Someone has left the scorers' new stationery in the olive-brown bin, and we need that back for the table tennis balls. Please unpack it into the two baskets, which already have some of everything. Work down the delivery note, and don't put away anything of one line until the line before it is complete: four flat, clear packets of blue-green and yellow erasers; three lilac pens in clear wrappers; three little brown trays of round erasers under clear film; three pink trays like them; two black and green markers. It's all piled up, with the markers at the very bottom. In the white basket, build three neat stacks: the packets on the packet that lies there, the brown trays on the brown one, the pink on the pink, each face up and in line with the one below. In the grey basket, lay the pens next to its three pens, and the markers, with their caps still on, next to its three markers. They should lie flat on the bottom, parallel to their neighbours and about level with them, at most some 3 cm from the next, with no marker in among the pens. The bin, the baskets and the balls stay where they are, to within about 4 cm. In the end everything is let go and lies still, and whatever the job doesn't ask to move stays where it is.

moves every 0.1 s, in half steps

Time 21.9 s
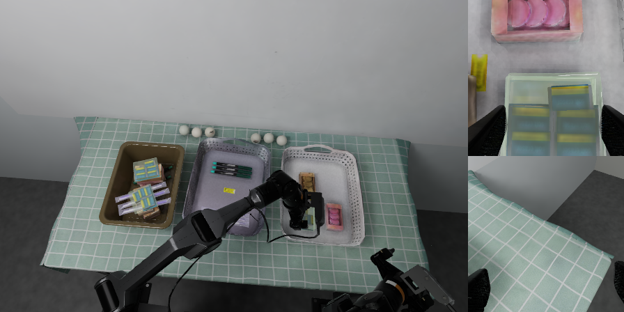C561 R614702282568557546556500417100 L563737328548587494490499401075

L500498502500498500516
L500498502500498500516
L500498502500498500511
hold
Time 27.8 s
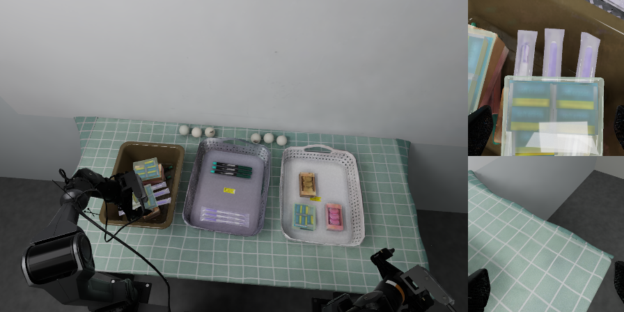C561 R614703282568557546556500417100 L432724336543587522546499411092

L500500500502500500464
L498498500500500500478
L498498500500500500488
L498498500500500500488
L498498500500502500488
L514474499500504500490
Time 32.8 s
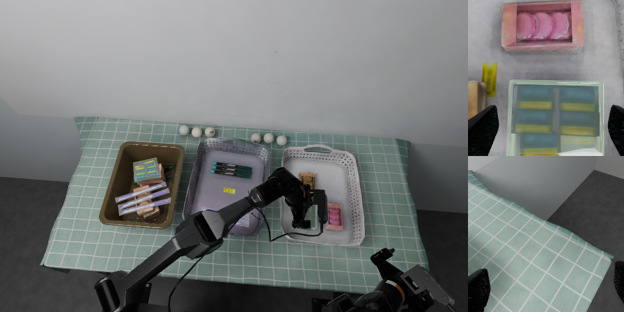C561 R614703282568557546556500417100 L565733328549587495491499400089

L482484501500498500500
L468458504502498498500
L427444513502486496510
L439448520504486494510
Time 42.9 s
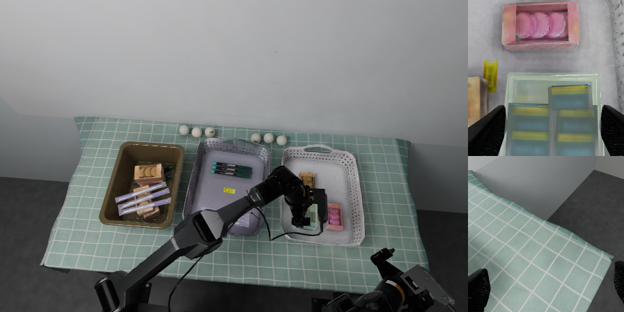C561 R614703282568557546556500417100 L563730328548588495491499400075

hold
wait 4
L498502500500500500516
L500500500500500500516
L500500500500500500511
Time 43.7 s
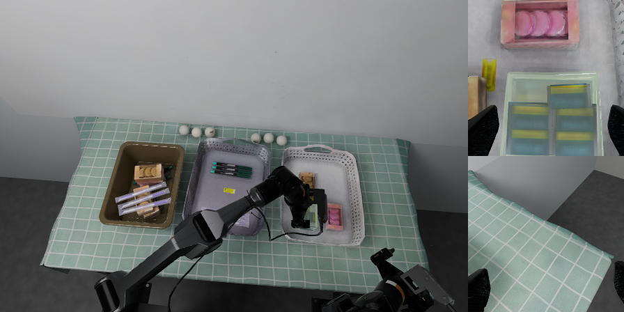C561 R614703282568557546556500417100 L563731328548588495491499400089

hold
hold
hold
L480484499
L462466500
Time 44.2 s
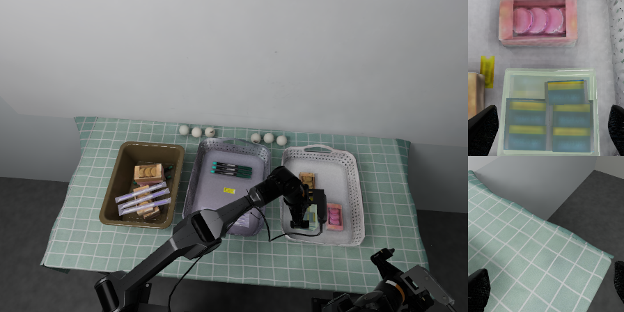C561 R614703282568557546556500417100 L561730327546588494491498400089

L420454501504500500460
L386448505508498500460
L356454507512498503470
L346462507514500505490
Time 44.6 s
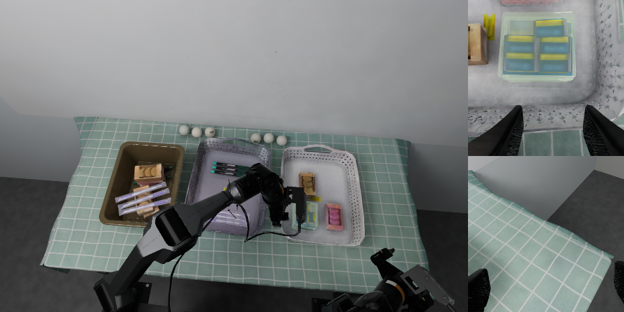C561 R614703282568557546556500417100 L542722326543590497491501400047

L344468506516500507500
L342472506519502511500
L338474506519500513500
L336476506519500517500
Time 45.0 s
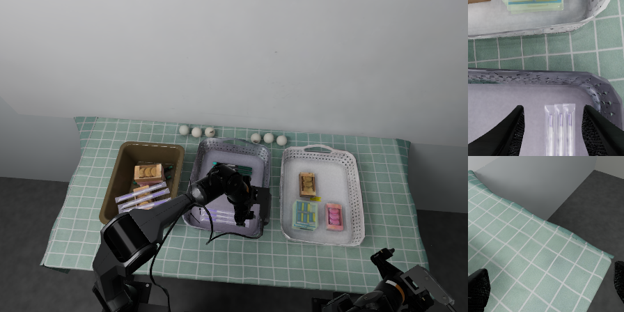C561 R614703282568557546556500417100 L515716326538592504490508401046

L334480504517498519500
L334482504515498519500
L332482502511494521500
L330484498507492524500
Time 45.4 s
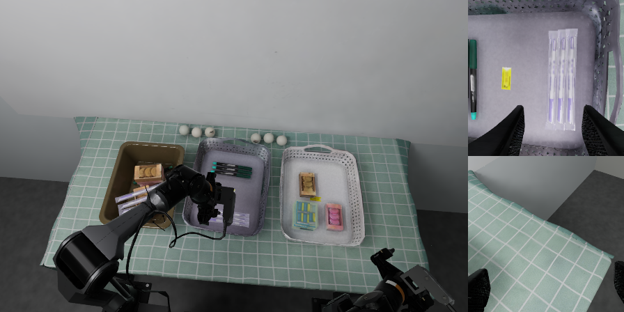C561 R614703282568557546556500417100 L489711327530594514492517402046

L327484493506484526500
L325486489502480526500
L327488489499472524500
L327488489495468522500
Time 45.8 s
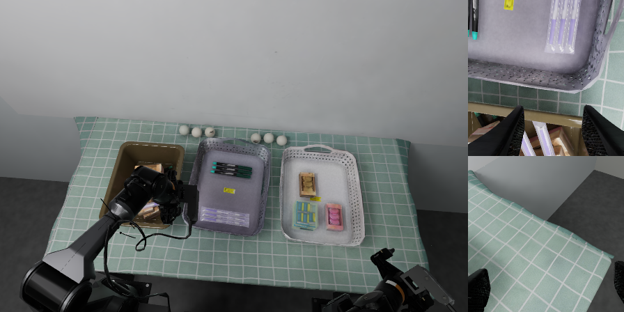C561 R614703282568557546556500417100 L460707327516597520504520402046

L333488488493462518500
L339488486493458516500
L367492486493460512500
L393494485493466510500
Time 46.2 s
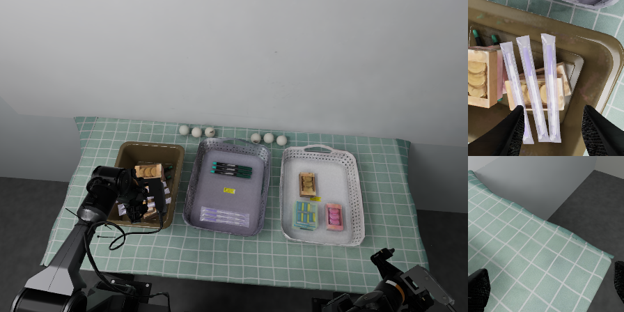C561 R614703282568557546556500417100 L436704327504598521525519405046

L437500488492480506500
L467502490494492502500
L488504493
L494504492
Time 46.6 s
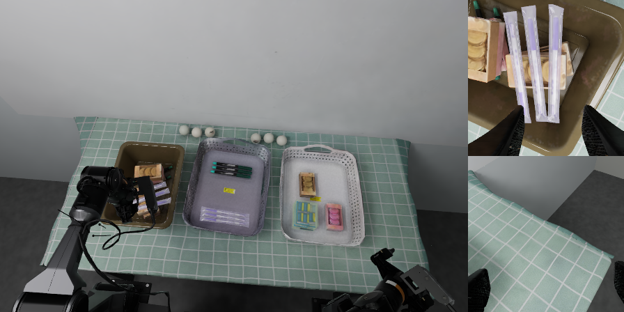C561 R614703282568557546556500417100 L430704326501598520531519407046

L496504492
L498504494
L498504494
L500502494
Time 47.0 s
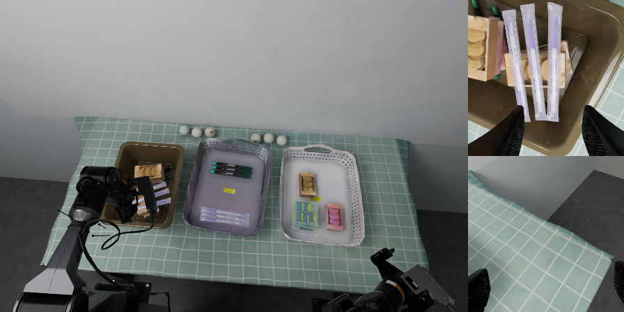C561 R614703282568557546556500417100 L430704326501598519531518407046

L500502496
hold
hold
hold
hold
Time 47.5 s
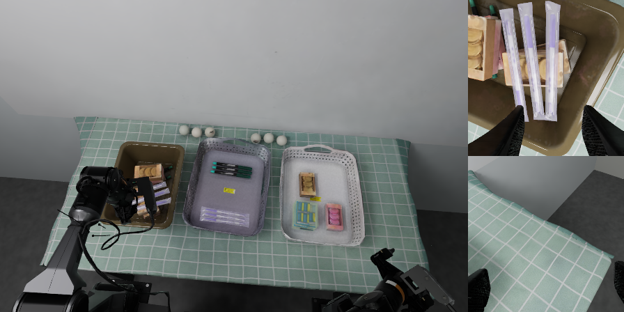C561 R614703282568557546556500417100 L430704325501598519531517406046

L507526510492500500478
L513552519484500501478
L518582527474500504490
L520598533468500504500
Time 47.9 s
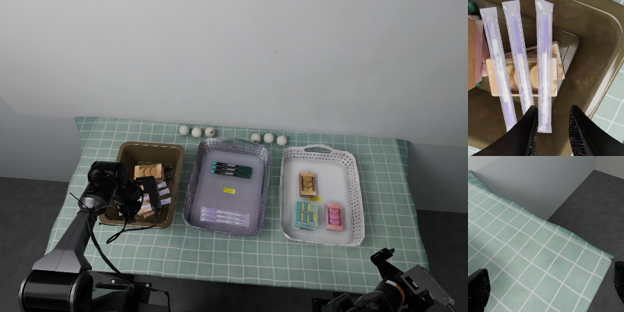C561 R614703282568557546556500417100 L431713326500600506531505405025

L516590529480500503500
L510576525492500502500
L505556522
L503548514
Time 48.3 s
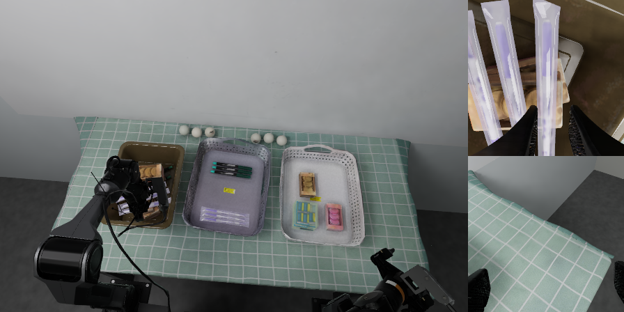C561 R614703282568557546556500417100 L432725329500600498531499405025

L503530512
L503516510
L504508508
L504506508
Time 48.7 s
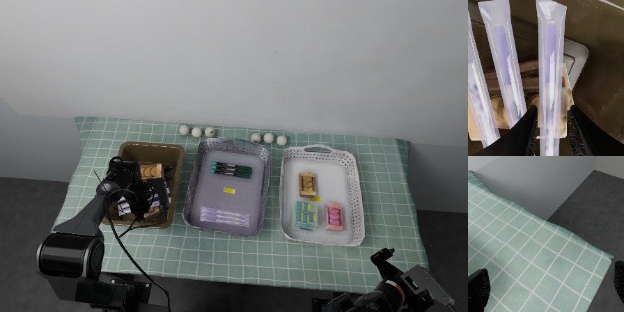C561 R614703282568557546556500417100 L432727329500600499531499405025

L502506508
L502506506
L502504506
L500502504
hold
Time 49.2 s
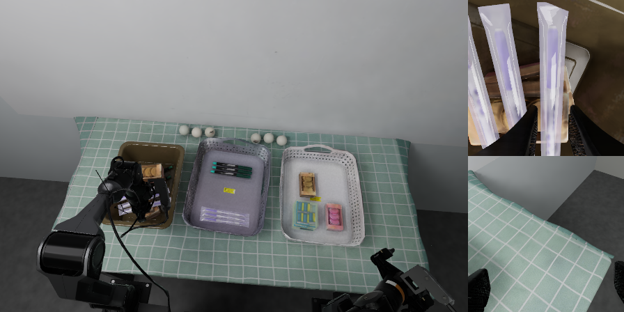C561 R614703282568557546556500417100 L433728330500600499531499405025

hold
hold
hold
L500500500500500500475
L500500500500500500475
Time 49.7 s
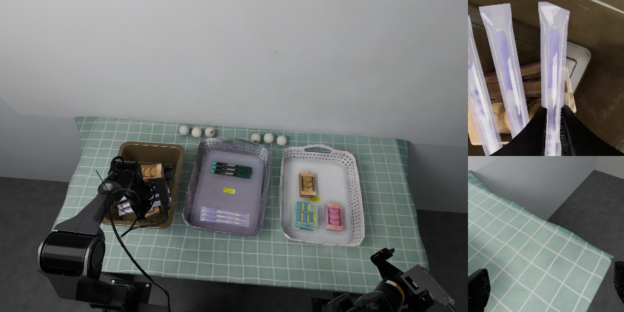C561 R614703282568557546556500417100 L433728330499600499531500405009

L500500500500500500490
L500500500500500500493
L500500500500500500493
L500500500500500500493
L510474499500502500493
L520448501500506500493
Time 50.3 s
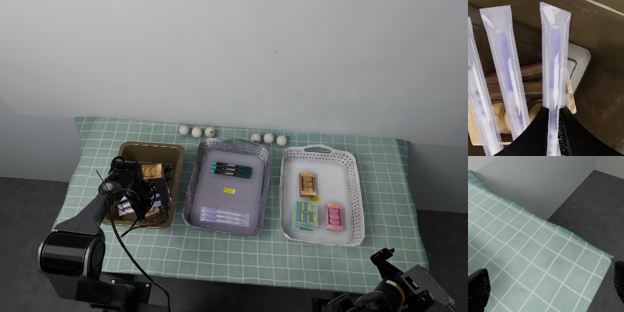C561 R614703282568557546556500417100 L434727330499600500530500405008

L571434508500520500493
L613432509500534500493
L647454509500540500493
L661476508498540500493
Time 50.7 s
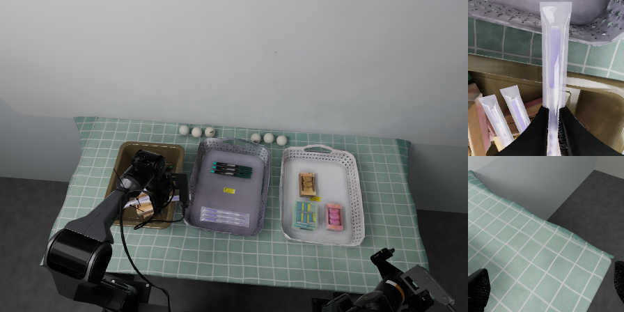C561 R614703282568557546556500417100 L452718333499600502511502401008

L667500510498534500493
L669514512498530500493
L663534512498522500493
L657550510498518500493
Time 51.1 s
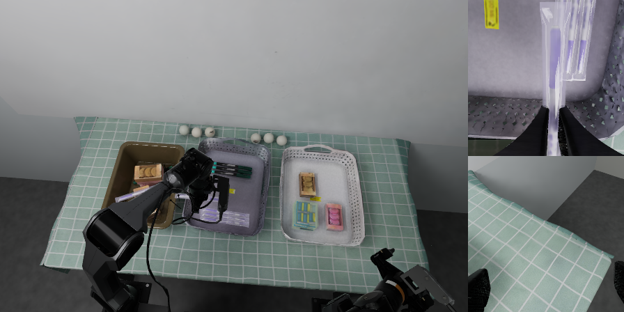C561 R614703282568557546556500417100 L481723336499600501493501400008

L627568508496512500493
L601582508498508498493
L565578508
L541568510
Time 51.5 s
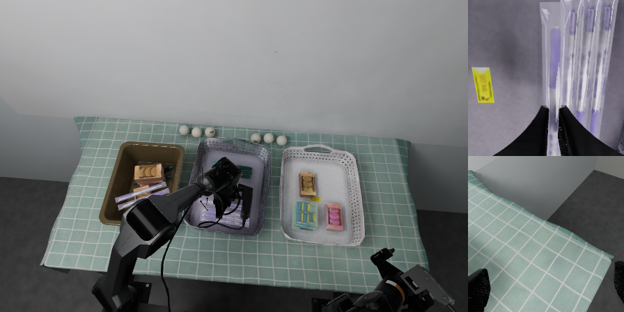C561 R614703282568557546556500417100 L495738336496600499487499401008

L525550509502498494493
L516538505
L510522499
L508510498
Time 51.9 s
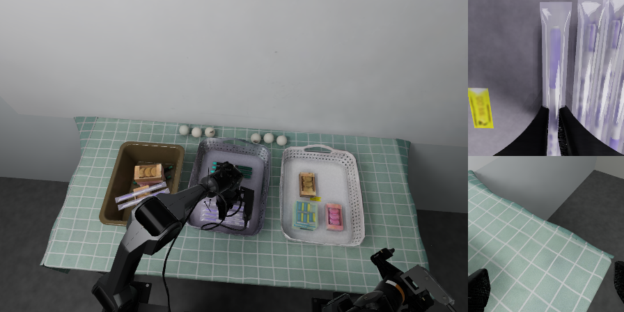C561 R614703282568557546556500417100 L496744337497600500487500401008

L506500496
L506498496
L506498496
L506496496
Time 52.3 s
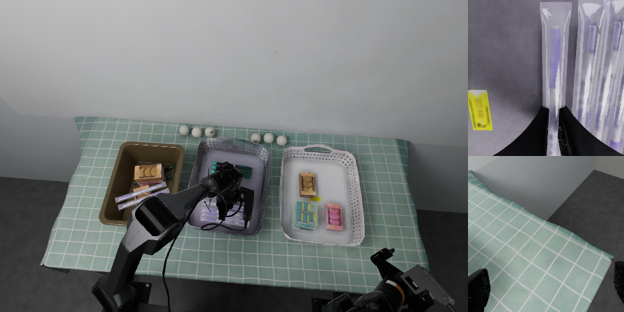C561 R614703282568557546556500417100 L497744337498600500488500401008

L506496498
L504496498
L502496500
hold
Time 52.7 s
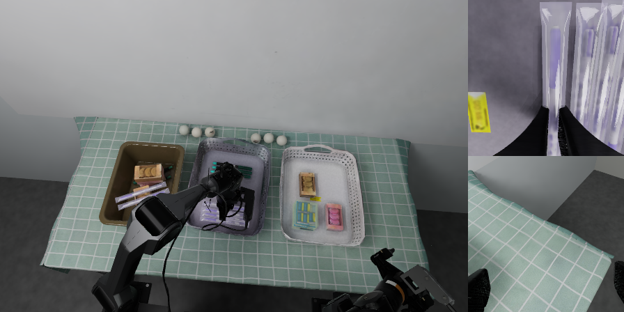C561 R614703282568557546556500417100 L497744337499600499488499401008

hold
L500498502500500500514
L500498502502500500508
hold
hold
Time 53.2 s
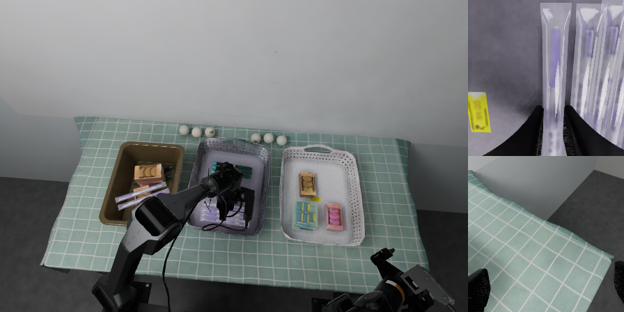C561 R614703282568557546556500417100 L497744337499600500489499401016

hold
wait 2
L488472499
L478446499
L436420500502494500530
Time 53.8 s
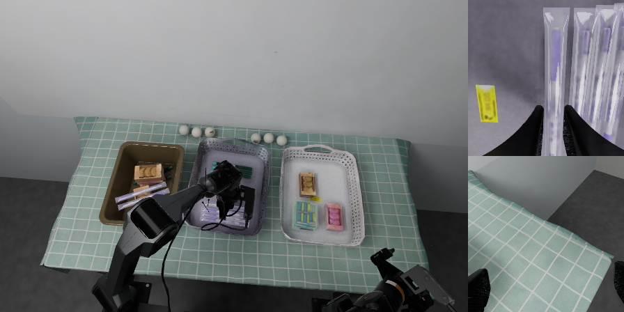C561 R614703282568557546556500417100 L497739337501600502489502401022

L392408497502488500530
L354414499504482500516
L340422498506480498500
L334432498508478498500
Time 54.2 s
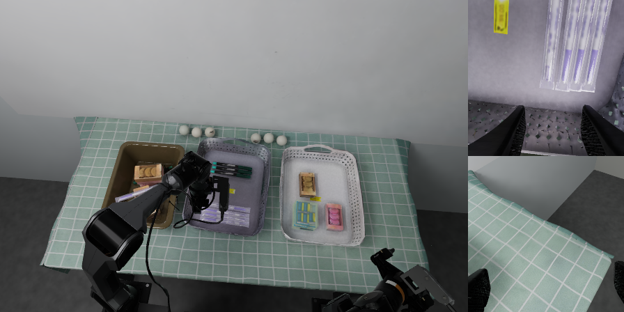C561 R614703282568557546556500417100 L475723337504600506500506400044

L334436498508476498500
L334440498510472499500
L333442496510468501500
L337446494508464502500
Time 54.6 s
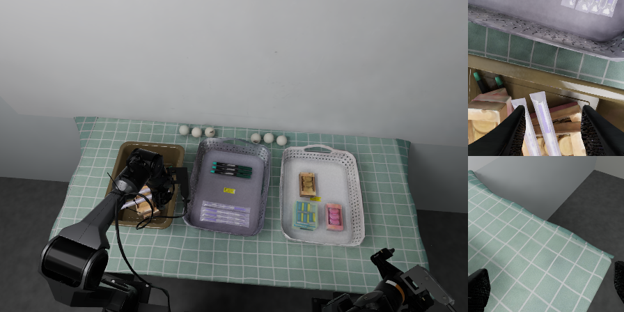C561 R614703282568557546556500417100 L448712338504599515519514403044

L341450492506462504500
L365460490502466504500
L391470489500470504500
L435484490498482502500
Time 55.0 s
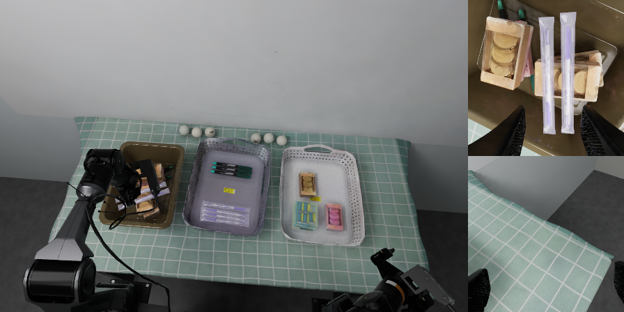C561 R614703282568557546556500417100 L428705338500598519538518409044

L466490494498492502500
L486494497
L492496498
L492496498
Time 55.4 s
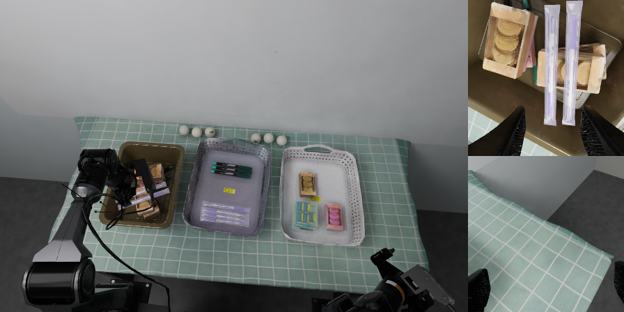C561 R614703282568557546556500417100 L426705337500598519540518410044

L492496498
L494496498
L496498498
hold
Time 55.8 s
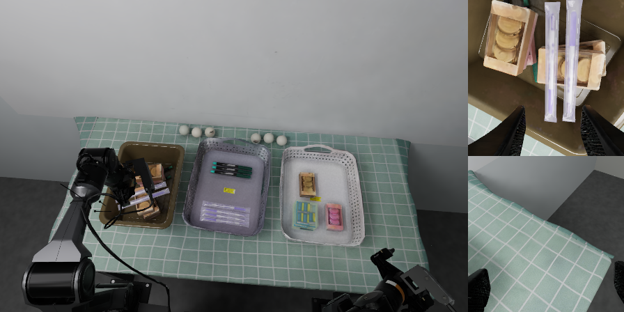C561 R614703282568557546556500417100 L425704337499598519539518410044

hold
hold
hold
L507526512490502501479
L511550521482502499479
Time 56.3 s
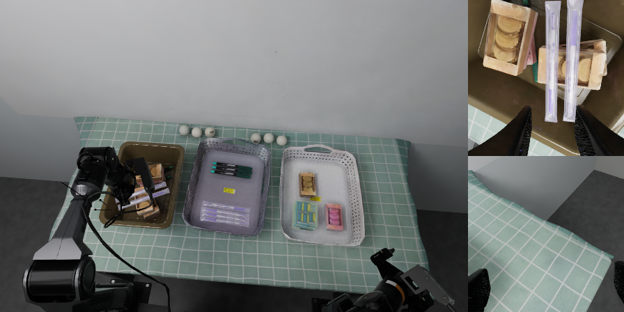C561 R614703282568557546556500417100 L425706338499599516539515409030

L516578527472500500490
L520594529468500500500
L515588521476500501500
L511578513488500501500
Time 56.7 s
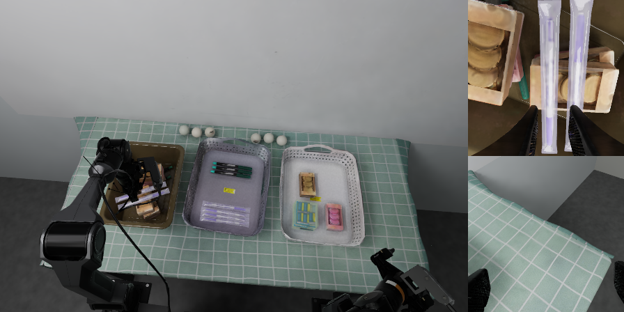C561 R614703282568557546556500417100 L427720341499600500539500408025

L509560509
L506550508
L506534504
L506522502
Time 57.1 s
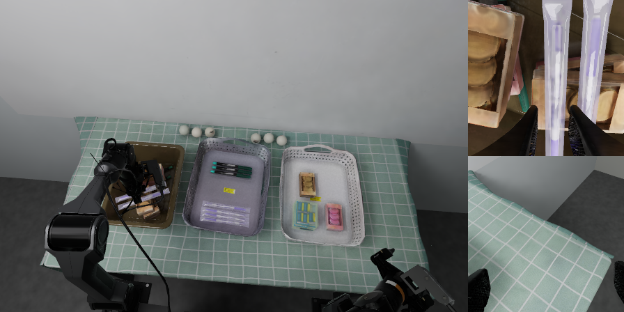C561 R614703282568557546556500417100 L427726343499600500539500408025

L506512500
L506510498
L506510498
L506510498
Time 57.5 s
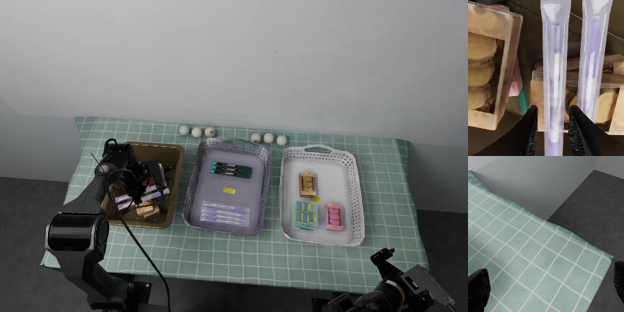C561 R614703282568557546556500417100 L427727342499600500539500408025

L504508498
L502506500
hold
hold
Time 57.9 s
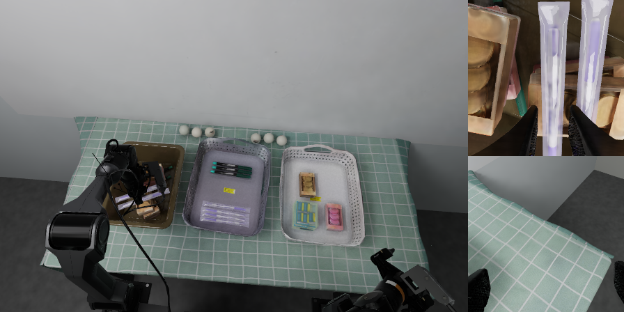C561 R614703282568557546556500417100 L427728342499600500539500408025

hold
hold
L500500500498500500476
L500500500498500500476
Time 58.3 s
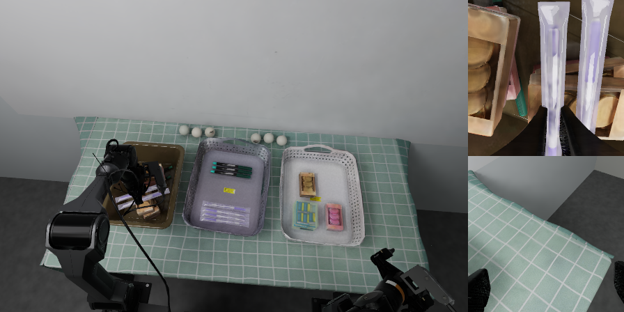C561 R614703282568557546556500417100 L427728342499600499539500408009

L500498500500500500490
L500498502500500500493
L500498502500500500493
L500498502500500500493
L516476501504504500493
L532454500506506500493
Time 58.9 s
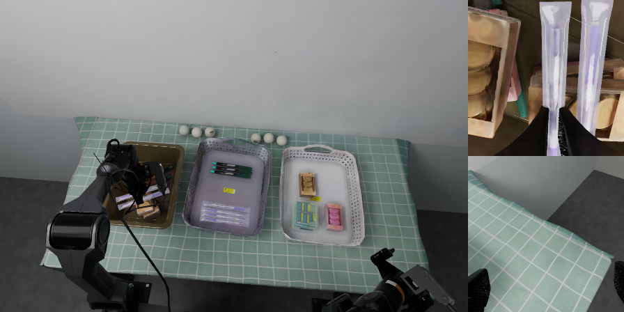C561 R614703282568557546556500417100 L429727343499600500538501407008

L578436497508520500493
L616428495510532497493
L646436493512540495493
L656446492512542495493
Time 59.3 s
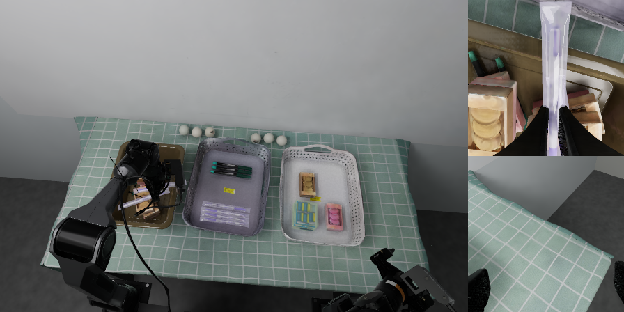C561 R614703282568557546556500417100 L448717343500600507520507402008

L662460492510538493493
L666472492506536494493
L664498492502532496493
L662516490498528496493
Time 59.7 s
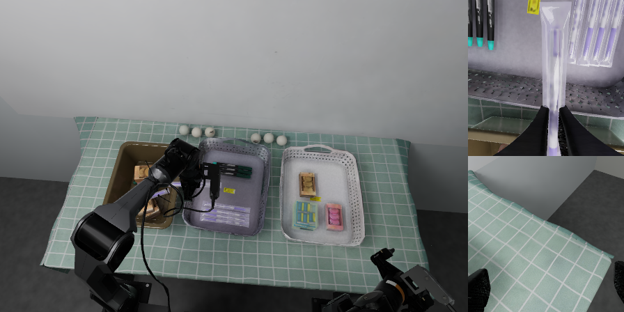C561 R614703282568557546556500417100 L476714343505599511498511401008

L646554491494522500493
L630582492490516503493
L590602494488508505493
L558606498488502505493
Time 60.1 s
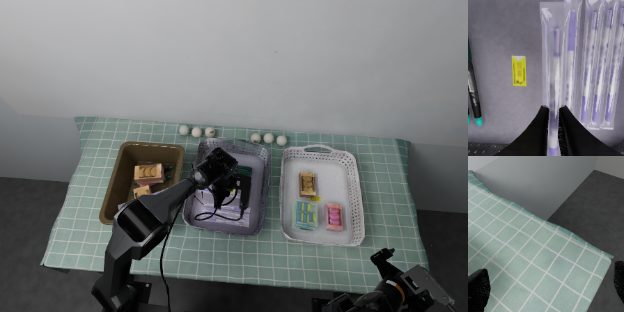C561 R614703282568557546556500417100 L495729341501600505487505401008

L532588502490498505493
L518570505494496502493
L512550503496498500493
L510538503496498498493
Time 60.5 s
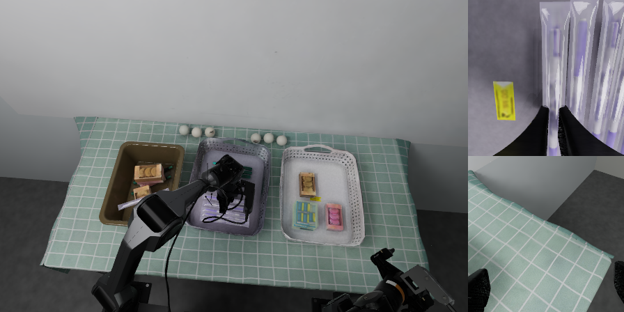C561 R614703282568557546556500417100 L497742342497600500488500401008

L508520502
L508506502
L508496502
L508496502
L508496502
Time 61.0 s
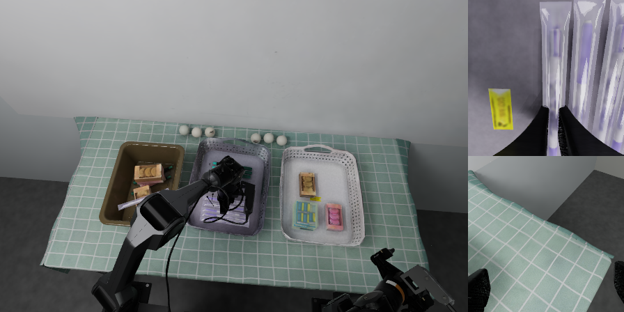C561 R614703282568557546556500417100 L497744342497600499488499401008

L506496502
L506496502
L504498502
hold
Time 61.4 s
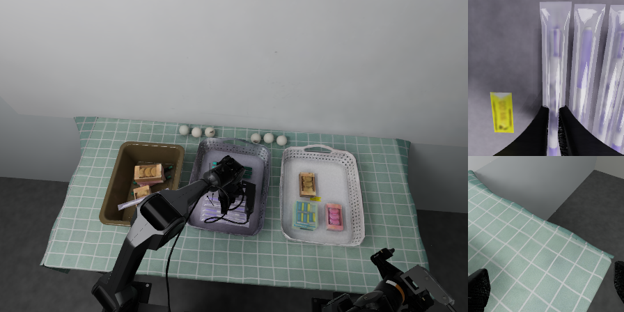C561 R614703282568557546556500417100 L498744342498600499489499401008

hold
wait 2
L500498500500500500514
L500498500500500500508
L500500500500500500505
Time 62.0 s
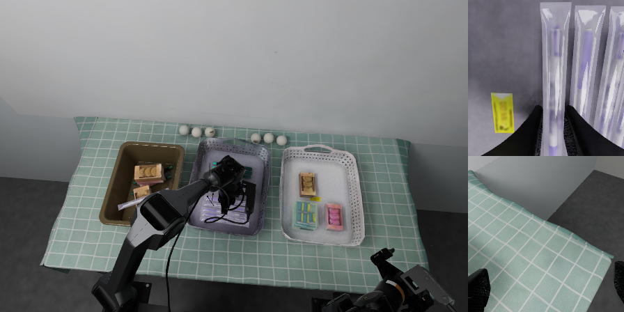C561 R614703282568557546556500417100 L498744342498600499489499401017

hold
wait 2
L490472497
L480444495
L437418490504494498529
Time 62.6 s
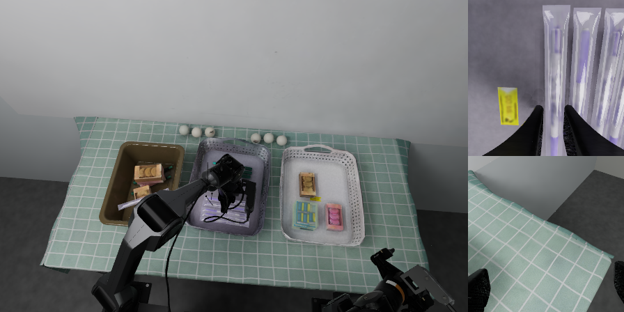C561 R614703282568557546556500417100 L498739342500600501489501401023

L395404482504488498529
L360410475504482498516
L346420473506480498500
L340430472508478498500
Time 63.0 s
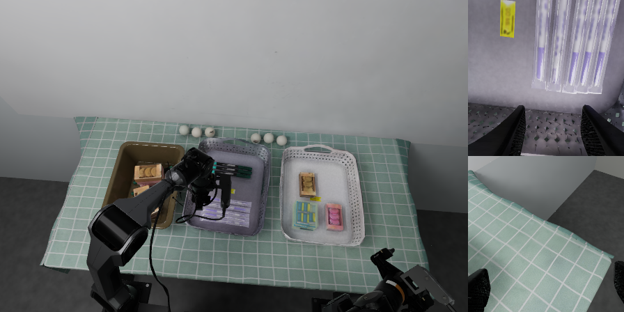C561 R614703282568557546556500417100 L477723339503600505499505400044

L340436472510474497500
L340440472512470497500
L340442474512466497500
L344446474512460499500
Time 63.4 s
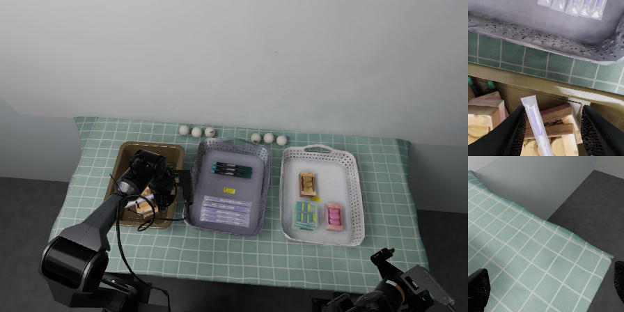C561 R614703282568557546556500417100 L450712336504599514518513402044

L346450471510458501500
L372462470504462502500
L394472470500466502500
L436488476496480502500
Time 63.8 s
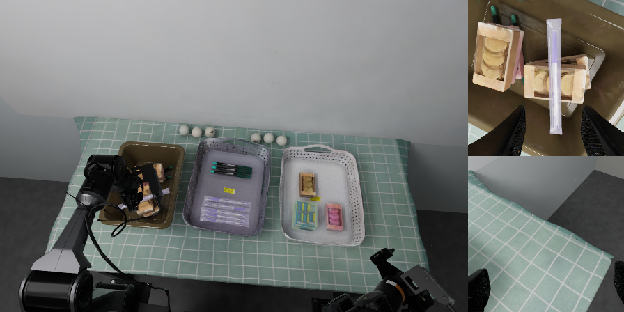C561 R614703282568557546556500417100 L430704334501598520538518410044

L469498480494490502500
L489504485494498502500
L493506486
L495504486
L495506486
